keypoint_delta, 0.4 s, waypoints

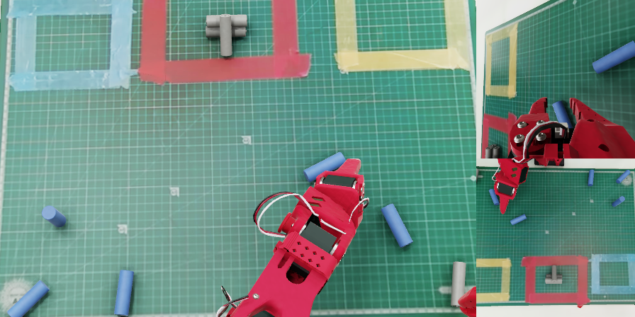R 120 809 202, 36 75 56, 2 59 -81, 24. Camera 871, -1 96 26, 100 1 0

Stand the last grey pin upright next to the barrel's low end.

R526500475531516462499510475
